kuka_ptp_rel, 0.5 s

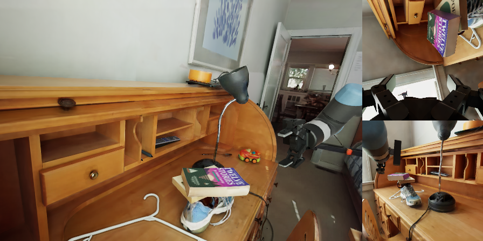R joints -230 -83 115 -60 -30 -57, 475 -22 288, 37 90 -23, -22 -15 -96, 85. Camera 446 536 465, 56 -79 -25, -80 -59 11

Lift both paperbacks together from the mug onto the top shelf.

PTP_REL {A1 -2.75, A2 -0.43, A3 18.38, A4 -1.07, A5 28.22, A6 -21.64}
